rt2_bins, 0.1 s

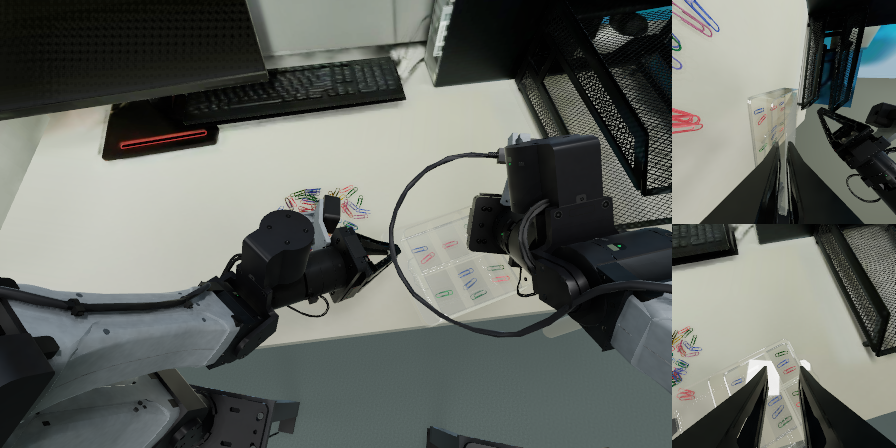R 318 -146 108, 63 2 -77, 3 -100 0, 34. L 254 -8 74, 50 -77 -39, 22 -33 92, 10. Camera 62 1 553, 43 14 -89, 16 -98 -7

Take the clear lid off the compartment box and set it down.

0 128 128 128 128 128 128 167 127 130 132 126 126 128 255
